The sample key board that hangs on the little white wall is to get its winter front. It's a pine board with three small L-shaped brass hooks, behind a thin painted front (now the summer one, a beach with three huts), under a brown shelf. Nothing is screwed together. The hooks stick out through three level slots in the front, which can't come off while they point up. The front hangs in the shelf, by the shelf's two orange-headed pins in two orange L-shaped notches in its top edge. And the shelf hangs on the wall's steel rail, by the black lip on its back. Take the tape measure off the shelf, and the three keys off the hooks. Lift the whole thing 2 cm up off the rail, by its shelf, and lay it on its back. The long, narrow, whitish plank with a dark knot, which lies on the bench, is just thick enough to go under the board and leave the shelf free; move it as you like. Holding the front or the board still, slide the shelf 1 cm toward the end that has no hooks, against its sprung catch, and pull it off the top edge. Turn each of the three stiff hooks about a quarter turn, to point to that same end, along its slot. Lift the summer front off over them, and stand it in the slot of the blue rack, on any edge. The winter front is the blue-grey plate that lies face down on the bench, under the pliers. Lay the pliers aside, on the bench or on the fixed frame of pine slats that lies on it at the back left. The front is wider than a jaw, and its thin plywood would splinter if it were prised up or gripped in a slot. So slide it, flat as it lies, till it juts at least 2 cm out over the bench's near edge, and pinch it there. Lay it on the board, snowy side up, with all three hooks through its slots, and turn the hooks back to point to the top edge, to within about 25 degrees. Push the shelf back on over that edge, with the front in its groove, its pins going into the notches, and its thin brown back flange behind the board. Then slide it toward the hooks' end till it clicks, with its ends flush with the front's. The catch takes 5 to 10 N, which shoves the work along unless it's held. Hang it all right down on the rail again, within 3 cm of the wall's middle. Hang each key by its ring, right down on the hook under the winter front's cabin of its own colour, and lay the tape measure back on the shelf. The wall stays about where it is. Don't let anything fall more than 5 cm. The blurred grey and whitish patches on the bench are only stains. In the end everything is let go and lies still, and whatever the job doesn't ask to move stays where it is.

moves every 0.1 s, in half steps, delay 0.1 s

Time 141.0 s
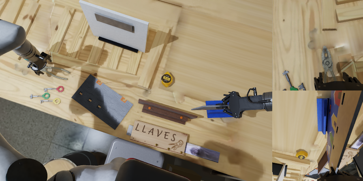C577 R570658271435576501503504400005e604586222 L397690320485599507545501589063e397593266

R498518502 L561502490498540500500
R500520500 L561502490498540498500
R500520500 L561502488498538498500
R500522500 L563504488498538500500
R502522500 L564504486498540500500
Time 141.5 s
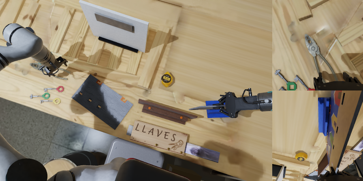C577 R569663272435576501504505400005e604588223 L413690317488599509573502568064e397592266

R502522500 L566504483498540498500
R502514500500500498529 L564504484498540498500e505514505
R500506500500500498529 L564504484500540498500e507516507
R500502500500498500523 L565504479500540498500
R502500500500500500506 L563504480498540498500
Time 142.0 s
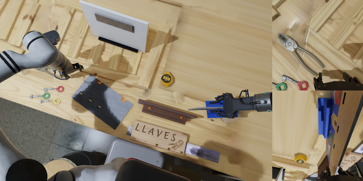C577 R569666272436577501504505400030e604590223 L429691313493599512593502537064e399594268

L566504481500540498500
L566504481500538500500
L565504479500540500500
L565502479500540498500
L565504477500540498500
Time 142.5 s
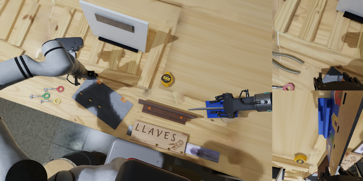C577 R569666271436577501504505400033e604590223 L445692308498599513600502502064e403596272

L567504477500540498500
L567504475500540498500
L565502476502540498500
L540502484500524500500
L534502487500520500500
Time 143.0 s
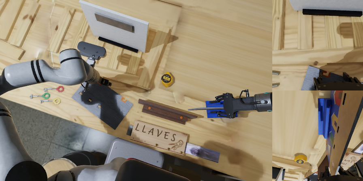C577 R570666271436577501504505400033e604590223 L460692302504599513595500469064e409598275

L536502485500524500500e516516507
L541502482500524498500e516516507
L524502489500514500500
L519502490500512500500
L519502490500514500500
